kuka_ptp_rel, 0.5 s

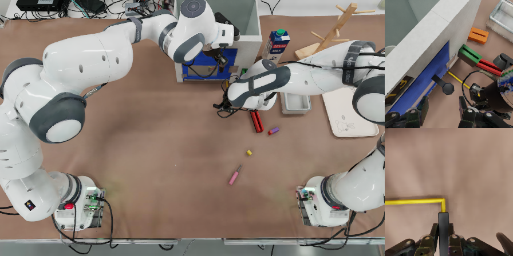R joints 20 24 23 -132 40 167 94, 400 -112 41, -1 39 -92, -100 1 2, 16. L joints -48 28 -3 -88 1 138 2, 504 -76 265, 22 -29 -93, -79 -61 0, 45. Camera -89 21 1043, 35 1 -94, 0 -100 -1

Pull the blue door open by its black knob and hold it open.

R: GRIP(0.2)
L: PTP_REL {A1 -0.17, A2 0.08, A3 0.15, A4 -0.07, A5 -0.14, A6 0.21, A7 0.07}
L: GRIP(45.0)
